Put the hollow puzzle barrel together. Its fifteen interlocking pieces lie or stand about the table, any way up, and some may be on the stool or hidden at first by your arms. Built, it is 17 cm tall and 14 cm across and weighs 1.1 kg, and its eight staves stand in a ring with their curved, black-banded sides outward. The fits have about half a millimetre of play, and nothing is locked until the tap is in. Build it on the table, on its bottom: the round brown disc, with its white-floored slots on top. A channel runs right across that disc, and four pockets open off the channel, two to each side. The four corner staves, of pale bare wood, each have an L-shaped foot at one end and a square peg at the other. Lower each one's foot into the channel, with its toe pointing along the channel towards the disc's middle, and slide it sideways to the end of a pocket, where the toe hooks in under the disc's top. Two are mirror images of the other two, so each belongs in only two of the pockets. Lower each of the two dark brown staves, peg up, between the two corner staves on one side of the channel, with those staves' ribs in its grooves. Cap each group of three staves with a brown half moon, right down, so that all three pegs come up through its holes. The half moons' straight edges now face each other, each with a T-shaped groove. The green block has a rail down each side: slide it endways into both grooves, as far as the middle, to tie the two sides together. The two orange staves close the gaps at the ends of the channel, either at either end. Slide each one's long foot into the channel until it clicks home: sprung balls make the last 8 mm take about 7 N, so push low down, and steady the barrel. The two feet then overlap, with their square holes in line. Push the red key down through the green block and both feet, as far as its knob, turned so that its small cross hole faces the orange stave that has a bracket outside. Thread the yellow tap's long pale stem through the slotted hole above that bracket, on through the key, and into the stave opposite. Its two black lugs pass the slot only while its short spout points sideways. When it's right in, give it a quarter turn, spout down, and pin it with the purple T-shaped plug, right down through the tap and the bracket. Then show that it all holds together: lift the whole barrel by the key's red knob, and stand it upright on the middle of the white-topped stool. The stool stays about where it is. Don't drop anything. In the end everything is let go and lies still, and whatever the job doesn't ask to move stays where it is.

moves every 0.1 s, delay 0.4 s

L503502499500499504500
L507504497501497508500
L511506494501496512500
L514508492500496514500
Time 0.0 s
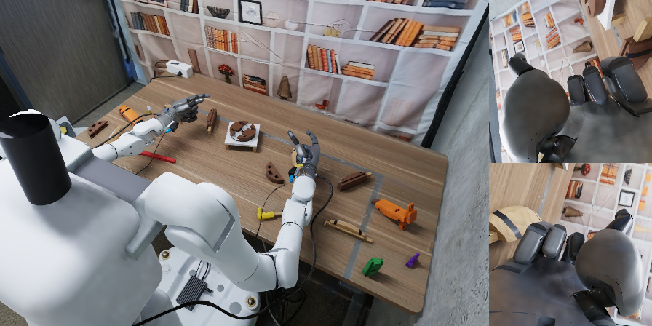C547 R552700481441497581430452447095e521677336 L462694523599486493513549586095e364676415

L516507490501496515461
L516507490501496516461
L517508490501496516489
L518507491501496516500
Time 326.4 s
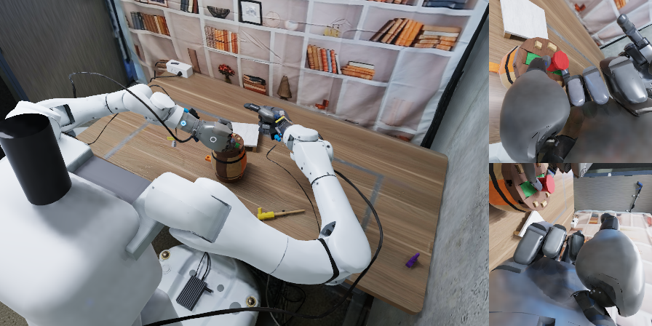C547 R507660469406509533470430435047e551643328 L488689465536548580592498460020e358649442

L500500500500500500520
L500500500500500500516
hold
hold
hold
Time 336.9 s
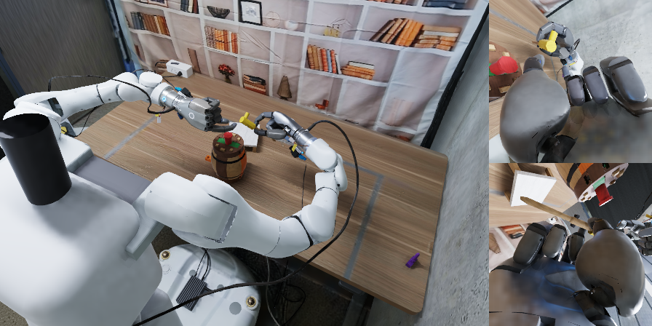C547 R512679466414550511493510401008e539658354 L491664459584530545554461425041e349643441

hold
L508503505498501499500
L514506510497500499500
L511504508
L510503505
L511504506
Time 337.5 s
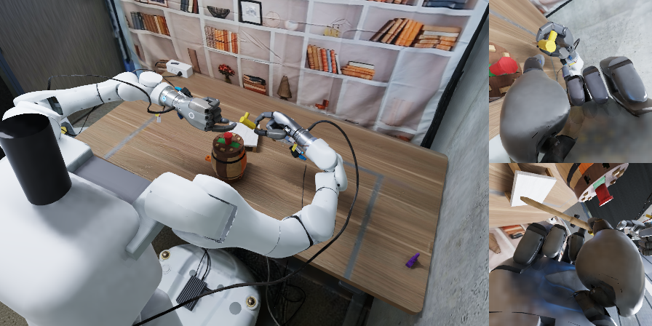C547 R512679466414550511493510401008e539658354 L492664460585530544553460425041e350642441

L511505505499500499500
L509504504
L508503503e507496506
L507502502e506493507
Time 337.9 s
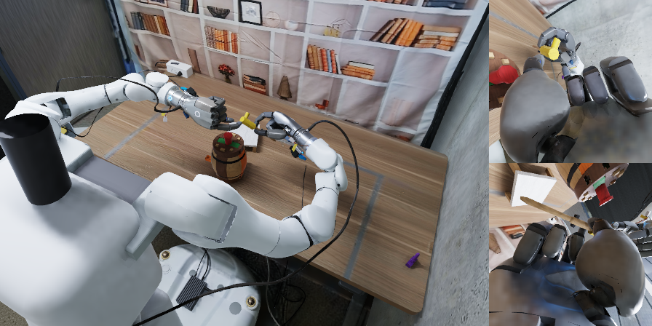C547 R512679466414550511493510401008e539658354 L496666463585530544553459426041e355645443

L505501503
L505502504
L507502503
L506502502
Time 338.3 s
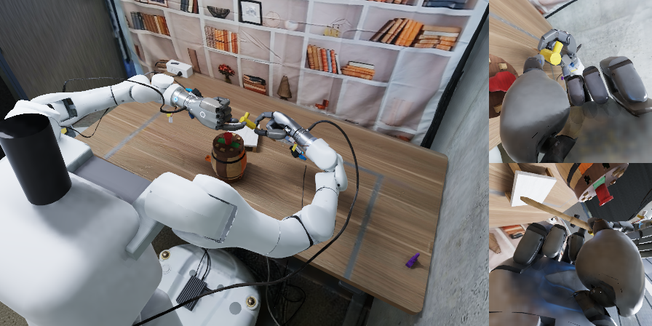C547 R512679466414550511493510401008e539658354 L500667464585529544552457426041e358645444

L503501501500501500460
L501500500500501500460
L501500500500500500484
L501500500500500500484
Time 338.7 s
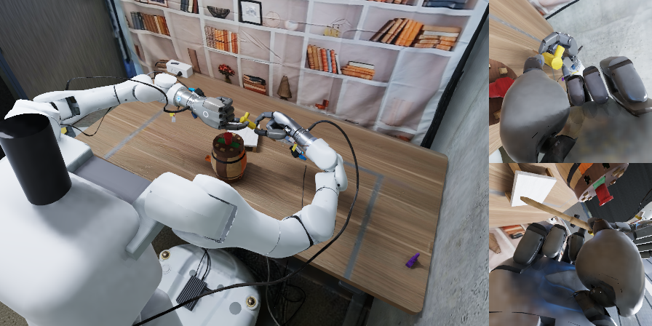C547 R512679466414550511493510401008e539658354 L501668466585530544553458426041e360645445

L500500500500500500484
hold
hold
hold
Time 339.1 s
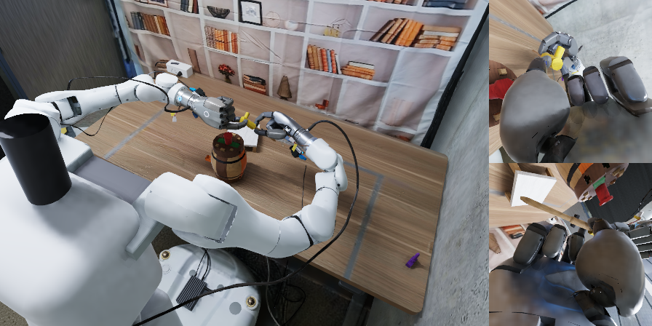C547 R512679466414550511493510401008e539658354 L502668466585530543552458426018e361645446

hold
R500500500500500500527
R500500500500500500527
R500500500500500500516
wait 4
L488499506498496500490
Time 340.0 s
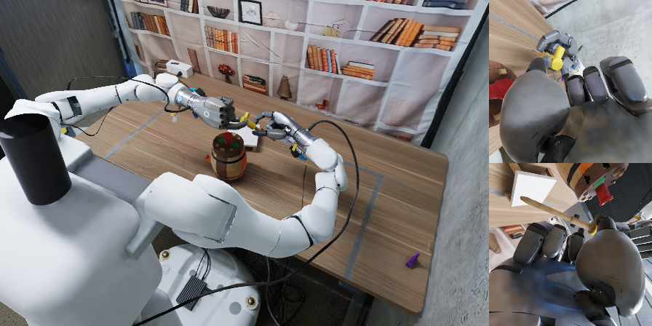C547 R512679466414550511493510401028e539658354 L502668466585530543552458426018e360645445

L476498512495493499490
R502494499499499500500 L467499515494492498490
R504487497498498500500 L465500516494491499490
R506484497498499499500 L466500515494492499490
R492483497495498498500 L467500514494491499490
R478483496492496497500 L466502514493490499490
